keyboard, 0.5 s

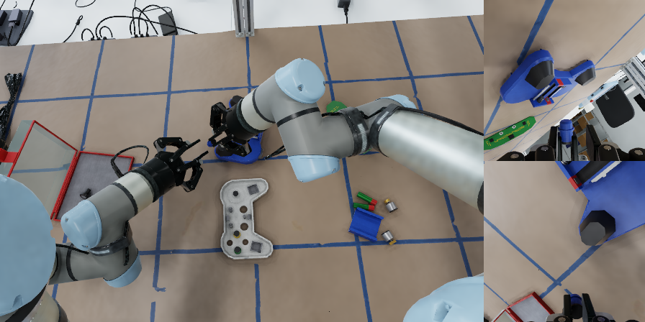R -101 690 371, -57 82 11, 51 45 -74, 13. L -141 690 349, 55 45 70, -52 -48 71, 29. Camera 823, -5 91 42, 100 6 0

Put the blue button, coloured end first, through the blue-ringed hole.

R> d22 r118 s68 k9 e11 l9 x13
